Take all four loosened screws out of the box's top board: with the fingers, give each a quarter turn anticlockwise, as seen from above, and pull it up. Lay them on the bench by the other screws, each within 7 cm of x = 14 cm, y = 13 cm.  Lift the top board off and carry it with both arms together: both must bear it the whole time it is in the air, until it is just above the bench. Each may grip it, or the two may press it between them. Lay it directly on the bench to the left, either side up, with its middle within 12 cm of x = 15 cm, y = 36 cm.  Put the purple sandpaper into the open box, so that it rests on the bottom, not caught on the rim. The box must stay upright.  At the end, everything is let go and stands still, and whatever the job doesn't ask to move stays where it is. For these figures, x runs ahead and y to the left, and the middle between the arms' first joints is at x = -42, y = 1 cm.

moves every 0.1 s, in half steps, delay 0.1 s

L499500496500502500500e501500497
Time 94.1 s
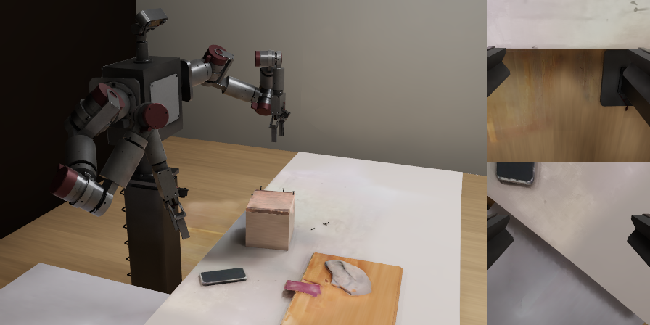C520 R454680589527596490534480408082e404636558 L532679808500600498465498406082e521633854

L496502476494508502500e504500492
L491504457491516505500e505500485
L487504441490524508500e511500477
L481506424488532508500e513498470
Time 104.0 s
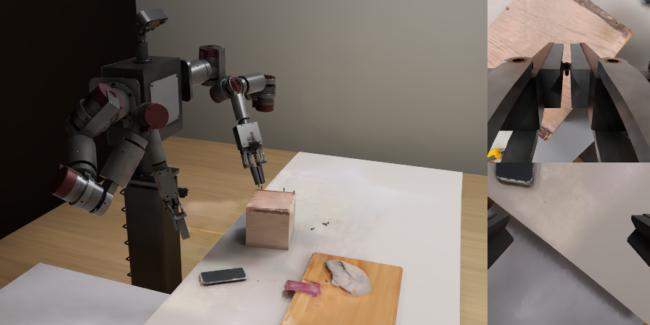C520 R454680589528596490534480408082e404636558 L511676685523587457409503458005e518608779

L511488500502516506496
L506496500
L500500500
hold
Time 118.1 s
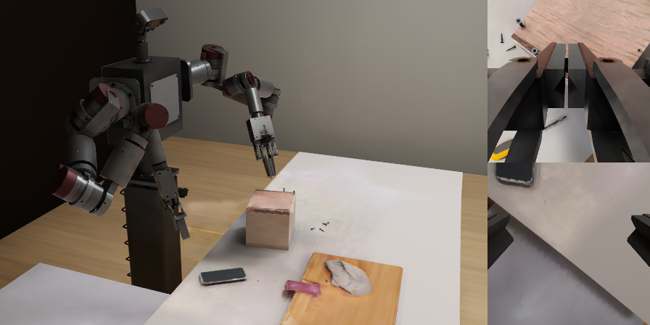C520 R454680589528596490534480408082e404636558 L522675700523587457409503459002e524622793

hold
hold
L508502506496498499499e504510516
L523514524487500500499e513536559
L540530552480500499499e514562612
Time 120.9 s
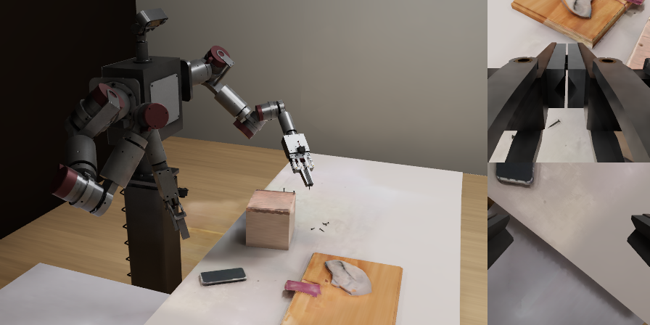C520 R454680589528596490534480408082e404636558 L556684693525557422405501470001e512654819

L538592482494496502500e451538464
L523604492497494503500e450534467
L511610500e454530472
L497602503501498504500e457524475
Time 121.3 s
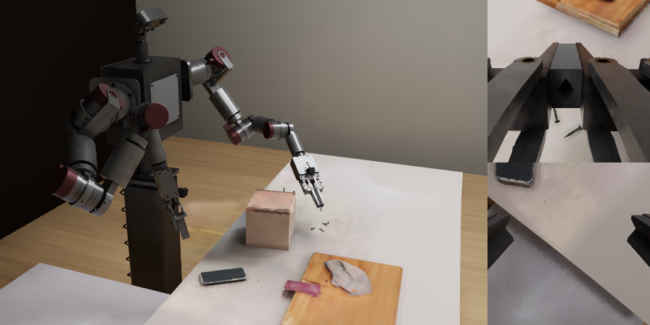C520 R454680589528596490534480408082e404636558 L565704691528555421405501467000e502661813

L489588504502496506500e465518479
L486566503e474512486
L488540502503500501500e485508493
L494516500e494502496
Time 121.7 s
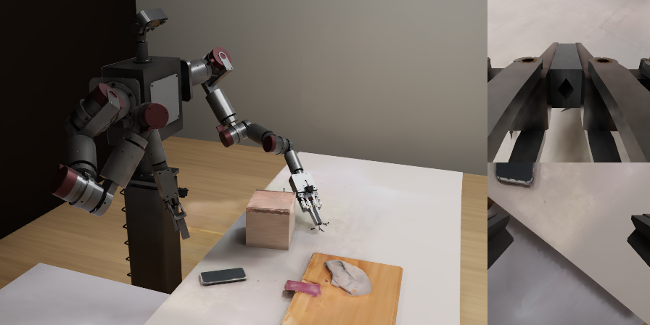C520 R454680589528596490534480408082e404636558 L564720692528556422406500466000e496665809

hold
hold
hold
hold
L500500500500500500525
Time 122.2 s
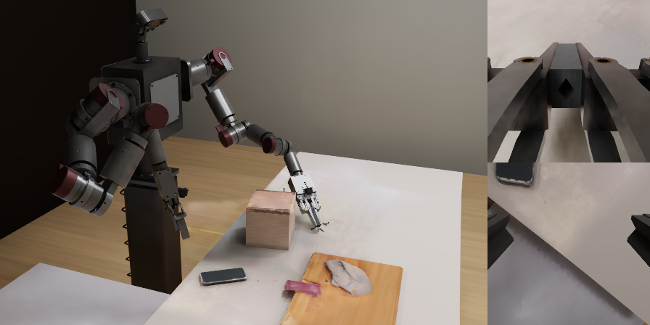C520 R454680589528596490534480408082e404636558 L563721692528557423406500466000e495665808

L500500500500500500525
L500492500500500500519
L500486500
L500480500506514500500
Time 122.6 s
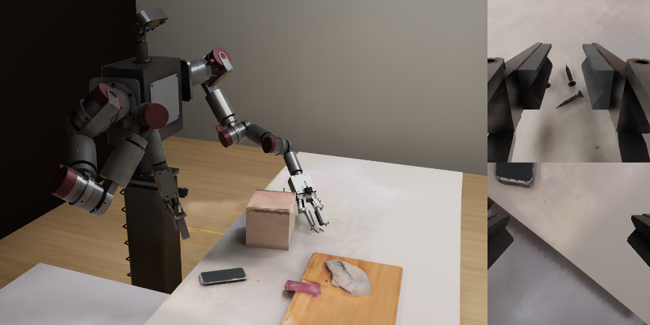C520 R454680589528596490534480408082e404636558 L563720692528557423406500466024e496664808

L500476500513530500500
L506468500513534502500
L508464499513532502500
L507462495513532500500
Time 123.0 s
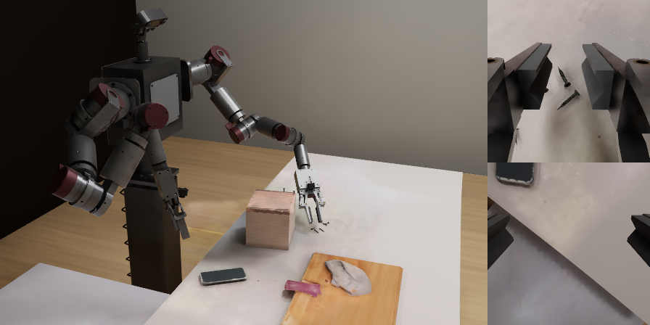C520 R454680589528596490534480408082e404636558 L561717692511564424401502488024e507656805

L506460494515532499500
L506468492507518502500
L505478490
L501496497
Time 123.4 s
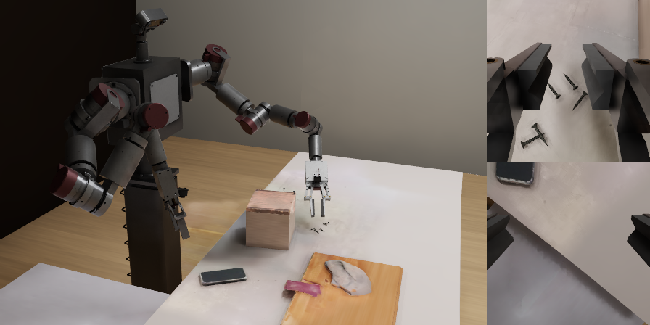C520 R454680589528596490534480408082e404636558 L563712692498570429400502505024e516642797

hold
hold
hold
L505484496499500498500e502500506
L515446488495502493500e513488512
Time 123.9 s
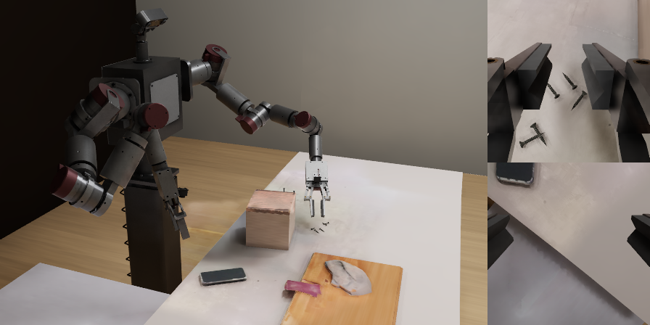C520 R454680589528596490534480408082e404636558 L563711692497570429400502505024e517642797

L520402480492504488500e526472520
L509372478493508486500e537456527
L484370485495516487500e543444531
L454390497501520491500e543436536
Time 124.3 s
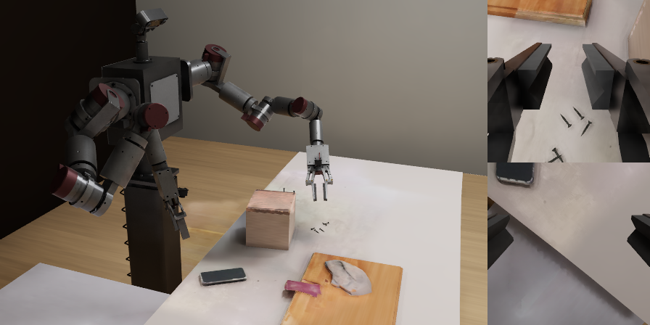C520 R454680589528596490534480408082e404636558 L563690687498566425401509511024e522636801

L427424515508520497500e538436540
L409464537515520501500e533438544
L402498554519518506500e527444541
L415518564522516507500e520452538
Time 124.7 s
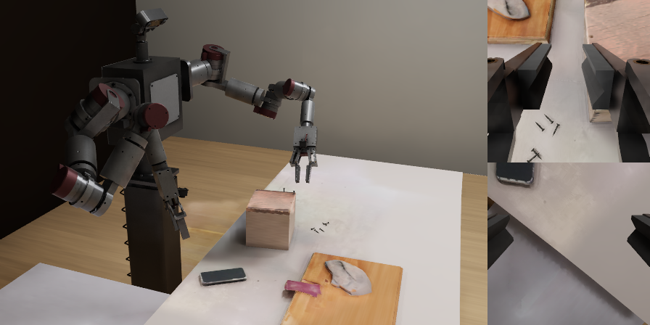C520 R454680589528596490534480408082e404636558 L545677691487571431404508526024e529623809

L435526561520510508500e514464527
L459518540513504506500e509480518
L487506517e503492508
hold
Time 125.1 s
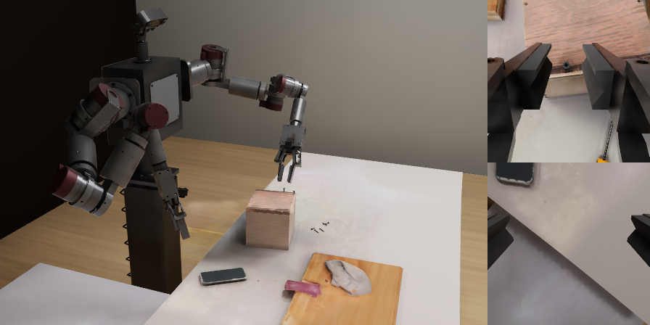C520 R454680589528596490534480408082e404636558 L532681700479578441406500533024e532617814

hold
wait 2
L499514492e497508492
L497538480e491526480
L493546479e488530479
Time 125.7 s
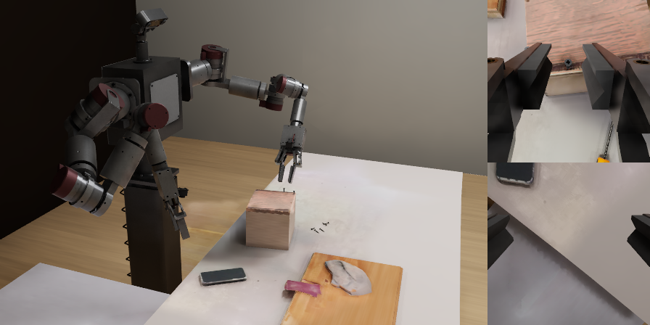C520 R454680589528596490534480408082e404636558 L533683700480578441405499532024e532617813

L490526489e494516489
L497508497
hold
hold
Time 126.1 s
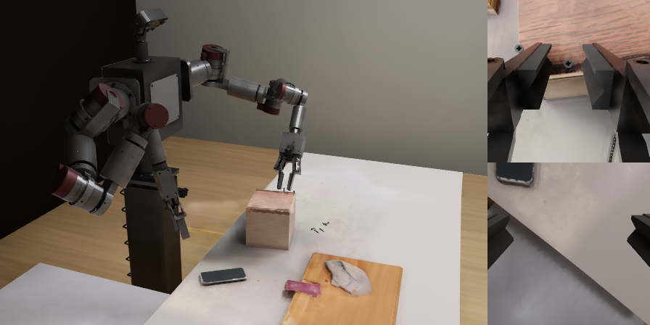C520 R454680589528596490534480408082e404636558 L532688698479578441405499532024e530620811

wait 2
L497500499
L495500498
L497502499500500500476
L500500500500500500476
L500500500500500500488
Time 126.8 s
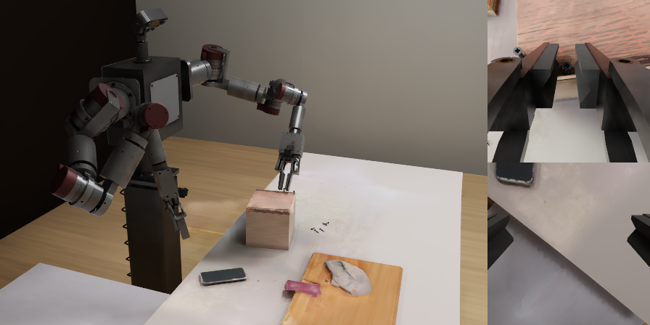C520 R454680589528596490534480408082e404636558 L532688698479578441405499532009e530621811

hold
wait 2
L503500501500496500496
L503500501500492500496
L503500501499488498496
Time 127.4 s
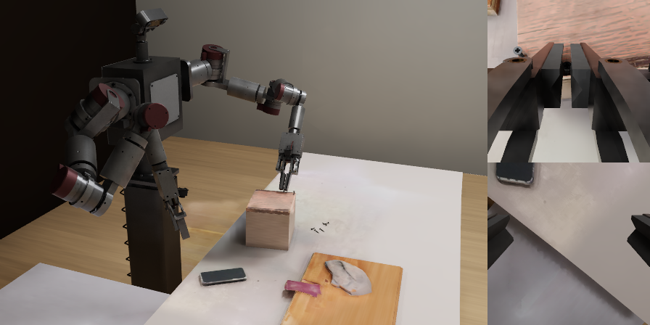C520 R454680589528596490534480408082e404636558 L531688698480578441405499531005e530621811

L503500501500482500496
L503502501500480500496
L503500501499480498496
L503500501499480498496
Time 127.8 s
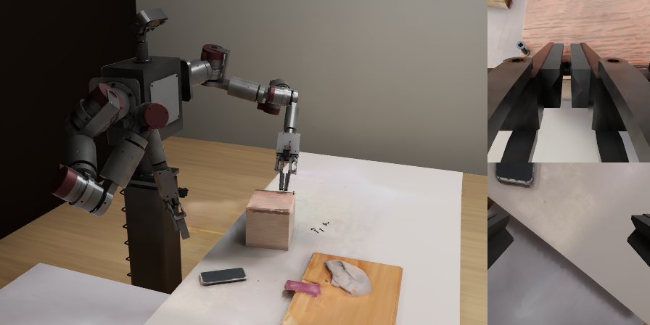C520 R454680589528596490534480408082e404636558 L532688697487578439402499519005e531621814

L503502501499478498496
L501500502499478498496
L501500502499478498496
L500502500500478500496
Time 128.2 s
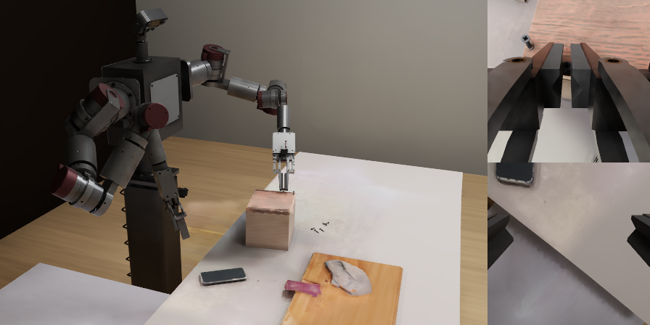C520 R454680589528596490534480408082e404636558 L532688697499578437400499500005e531622817

L497500499500478500496
L497500499499478498496
L497500499499478498496
L497500499500476500496
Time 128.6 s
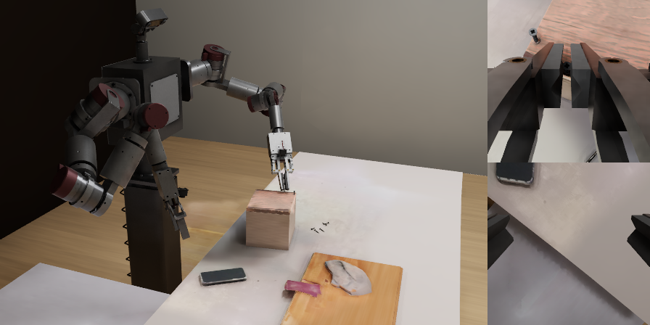C520 R454680589528596490534480408082e404636558 L533688698511578438402499481005e530625816

L497500499500474500496
L497500499499474498496
L497500499499474498496
L496500499500470500496
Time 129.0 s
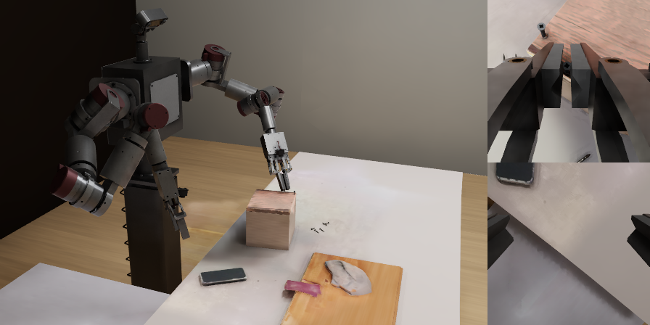C520 R454680589528596490534480408082e404636558 L534688698524578442408500461005e527628810

L496498499500468500496
L496496495499468498496
L496498495500466500496
L494498496500466500496
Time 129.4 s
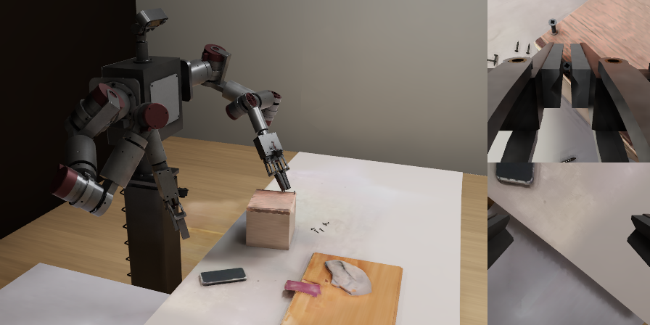C520 R454680589528596490534480408082e404636558 L534688698538578450421500439005e523631801

L494496496499466498496
L494496496499466498496
L494496496498466501496
L494494496498466501496
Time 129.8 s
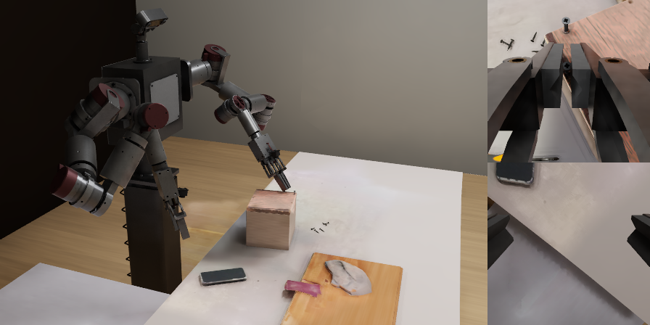C520 R454680589528596490534480408082e404636558 L535688699550578463440500420005e516632788

L492494496500466500496
L490494495500466500496
L492494496497466499496
L494488494497482499496
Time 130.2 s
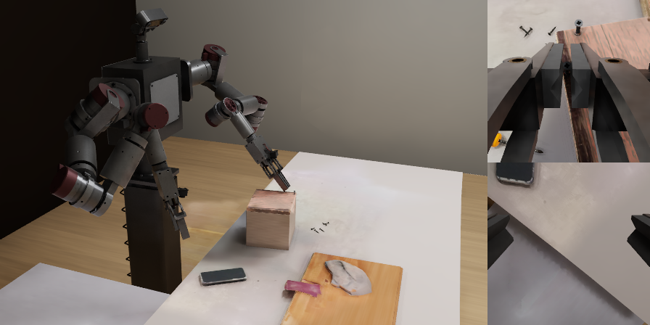C520 R454680589528596490534480408082e404636558 L535687699559578478464501407005e509630776

L494482494e502472487
L499478496e513466493
L503472497
L508472497501516502496
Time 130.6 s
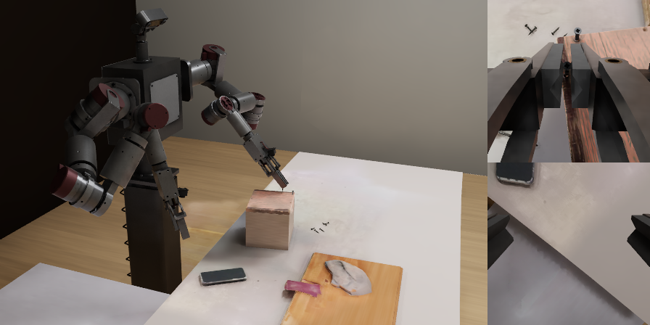C520 R454680589528596490534480408082e404636558 L533684699560578481468501405005e508626773

L512476498504532505496
L521478499504534505496
L523482500504532505496
L523482500505532507496
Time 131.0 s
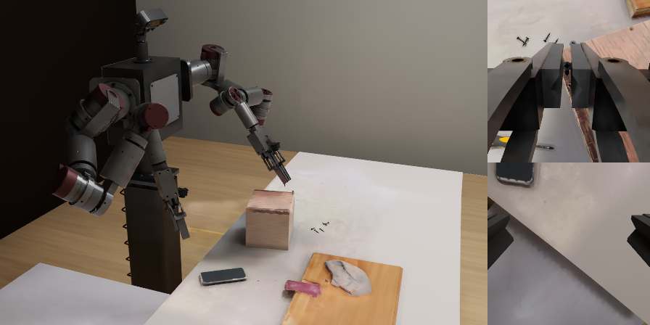C520 R454680589528596490534480408082e404636558 L535680698552581471447504415005e515622780

L524482502503534508496e544476552
L524482502502534506496
L526482501504532505496
L523480500505532507496
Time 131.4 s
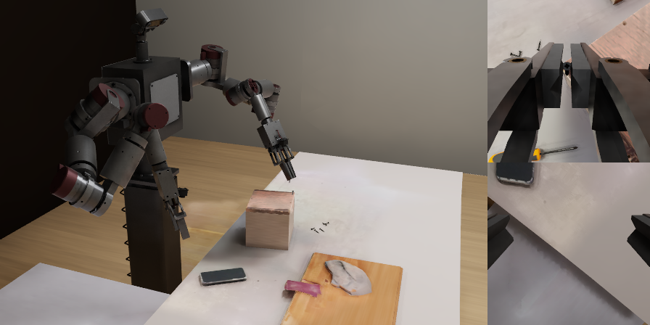C520 R454680589528596490534480408082e404636558 L539677698538585463425505434006e523618790

L522480501503532508496
L515486499499516504496
L504496501
hold
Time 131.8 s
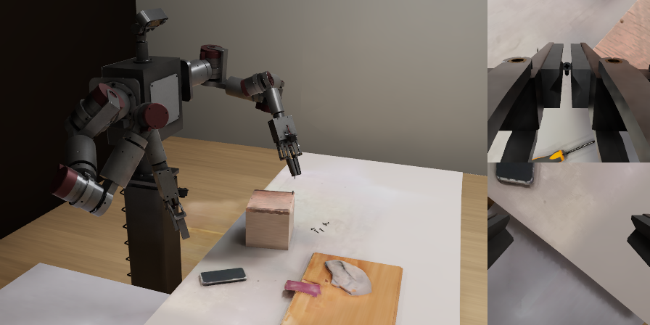C520 R454680589528596490534480408082e404636558 L543674699528587459414503448006e527615796

hold
hold
hold
hold
hold
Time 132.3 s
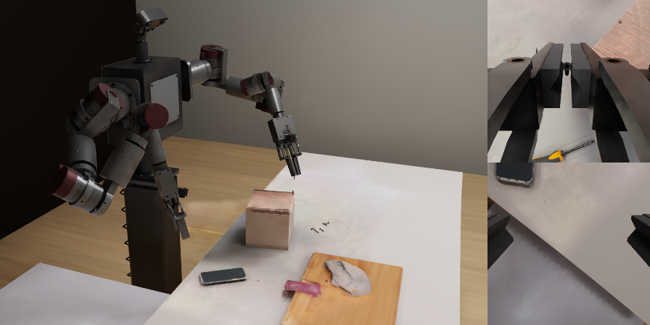C520 R454680589528596490534480408082e404636558 L543674698528587459414503448006e527615796

hold
L508504497e500502500
L524520489497500497495e500510506
L545540484495502491495e501520515
L562562482493504486496e499532522
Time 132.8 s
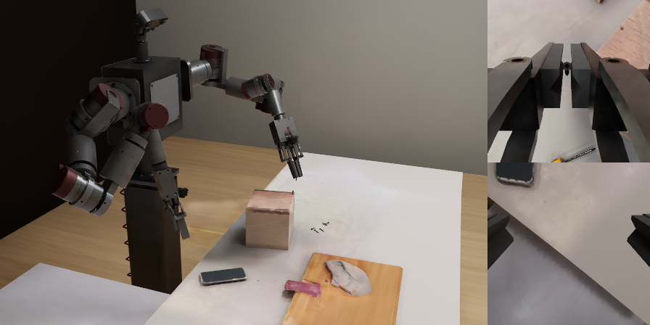C520 R454680589528596490534480408082e404636558 L546677696529585457414503449006e527617796

L572578487494508483496e499540526
L573592497497512480496e496544531
L567600504496516478496e495544534
L553606513500522477496e494544536
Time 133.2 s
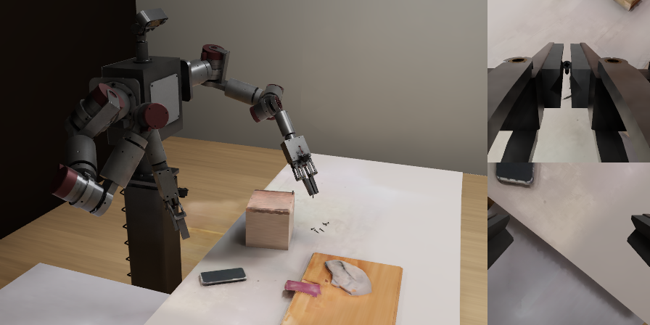C520 R454680589528596490534480408082e404636558 L560693693537578450412513455005e526624801

L538608523503524480496e491544533
L518604526507526483496e490540531
L502592529507524485497e490532527
L494572525505520490497e494524524
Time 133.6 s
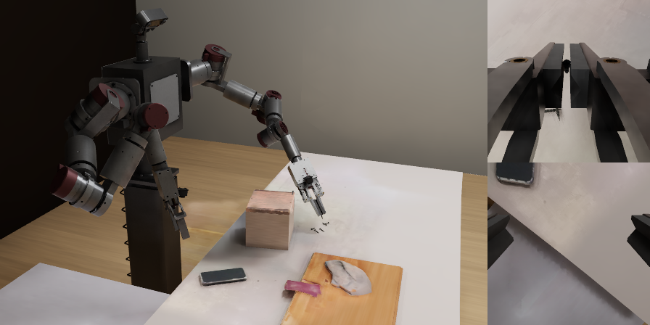C520 R454680589528596490534480408082e404636558 L567714696539574444408528473003e525632808

L494544519504514494500e497514516
L499518509e498506507
L501506502
hold
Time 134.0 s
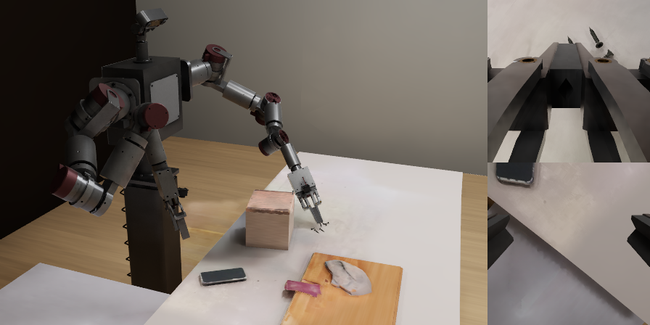C520 R454680589528596490534480408082e404636558 L566722699537574443407532481000e524635810

hold
hold
hold
L501500502500500500525
L500500500500500500525
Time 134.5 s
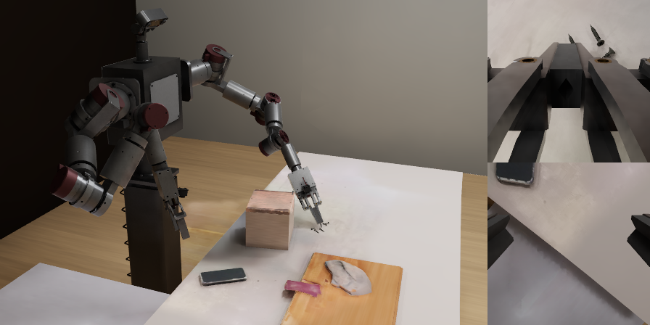C520 R454680589528596490534480408082e404636558 L566722700537574443407532481003e524635811

L500492500500500500519
L498486501
L503478501
L504474501
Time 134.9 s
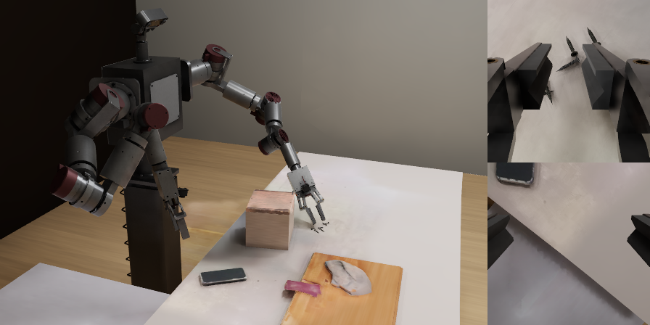C520 R454680589528596490534480408082e404636558 L566721700537574443407532482024e524635811

L504472499
L502472499
L503482501
L504494501
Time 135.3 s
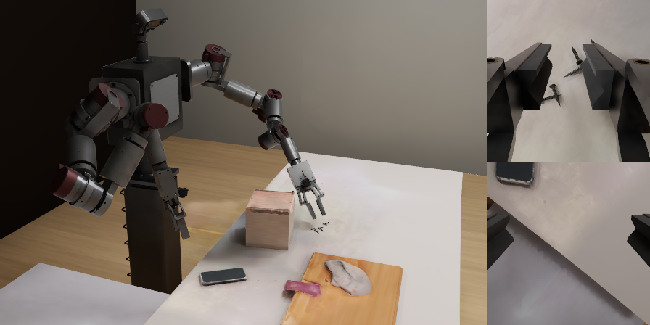C520 R454680589528596490534480408082e404636558 L566715699537574443407532482024e526632812

hold
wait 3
L503496501e500498500
L512492504503498501500e502496499
L523488511504496501500e503492497
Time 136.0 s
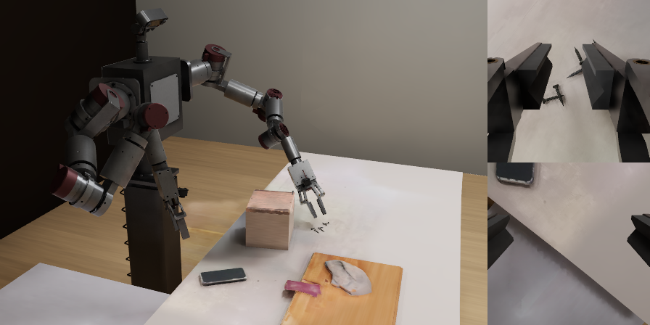C520 R454680589528596490534480408082e404636558 L567715700537574444407532482024e526631812

L527482511507496502500e504488494
L531476515510498503500e506484494
L524472515508498506500e506480494
L514472514508500510500e508478493
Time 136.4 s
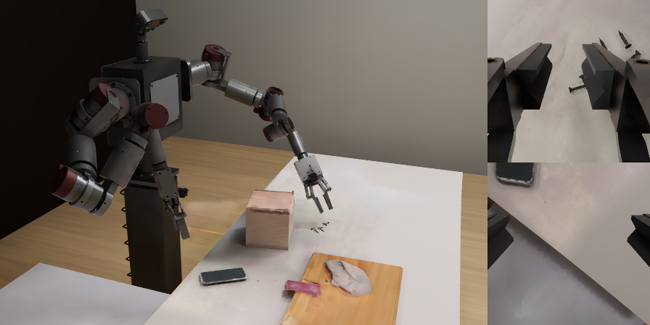C520 R454680589528596490534480408082e404636558 L573711704537578449407532482024e527628811

L499468509509506514500e507476491
L480464503506510517500e507476491
L464460496503514520500e507474491
L450454490501520521500e507474491
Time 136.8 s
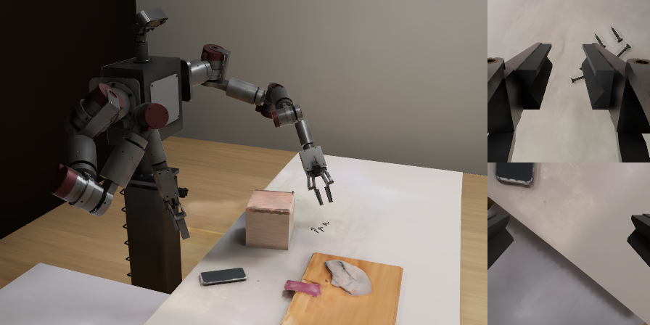C520 R454680589528596490534480408082e404636558 L571705706525584452403524491024e529624809

L436446481497522522500e506476492
L427440473495526521500e505476490
L422434471490528520500e504478492
L422430471487528517500e505480496
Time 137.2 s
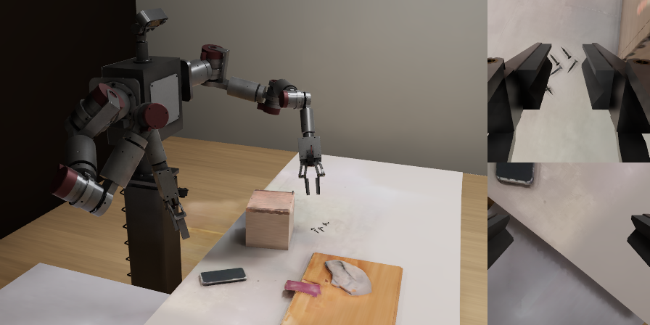C520 R454680589528596490534480408082e404636558 L559695703505586449401511507024e530619807

L429434474486526515500e503482497
L439442479488522513500e502486495
L454454485491516510500e501490496
L473472490495510504500e501494497
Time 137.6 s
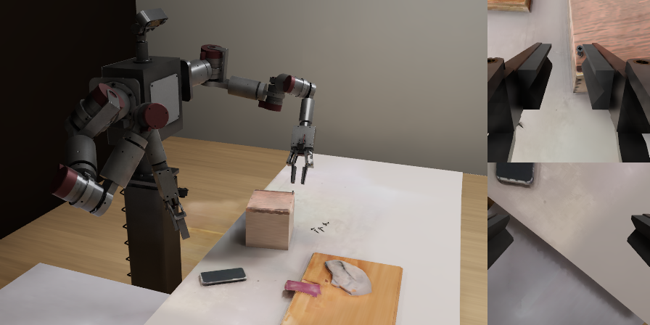C520 R454680589528596490534480408082e404636558 L544682697485580442404501526024e531616806

L490488495e500498500
L497498499
hold
hold
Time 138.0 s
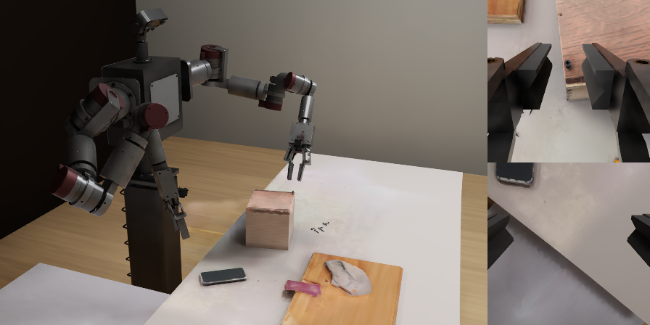C520 R454680589528596490534480408082e404636558 L541678696481579441405500530024e530615805

hold
L497520491e495508493
L491562476e487524477
L486572473e485528476
L489538487e491514486
L497510497
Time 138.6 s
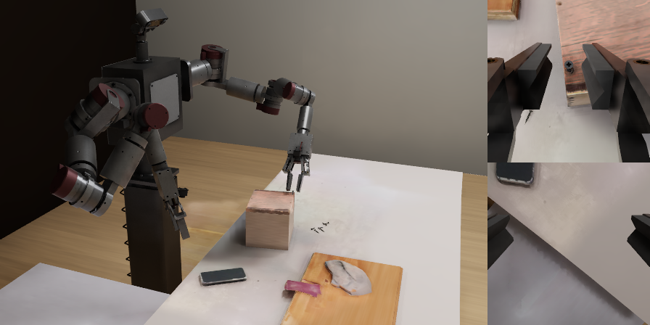C520 R454680589528596490534480408082e404636558 L540688692481579441405500531024e529618802

hold
hold
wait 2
L498500501
L498498501
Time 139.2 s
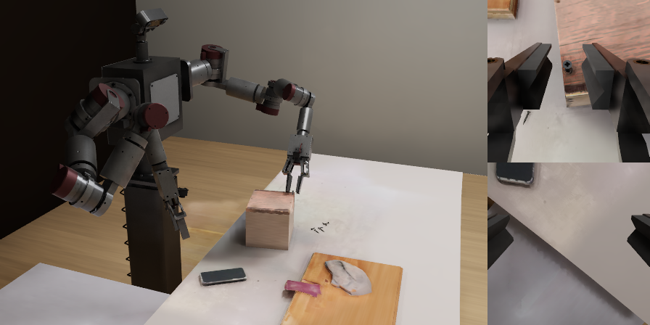C520 R454680589528596490534480408082e404636558 L539688692481579441405500531024e528619802

L500498500500500500476
L500500500500498500476
L500500500501498502488
hold
